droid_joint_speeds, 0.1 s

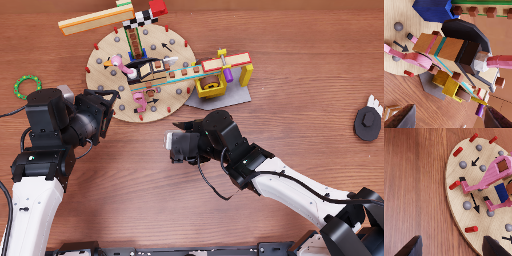R joints 39 89 41 12 -16 -52, 297 42 126, 44 69 -57, 84 -9 54, 43. L joints 2 68 47 -19 27 -69, 343 188 214, 70 -43 -57, 49 -30 82, 49. Camera 48 24 895, 32 -2 -95, -3 -100 1

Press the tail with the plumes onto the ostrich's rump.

[0.06, -0.12, 0.14, -0.64, 0.19, 0.59, 0.51, 0.00, 0.00, 0.00, 0.00, 0.00, 0.00, 0.46]
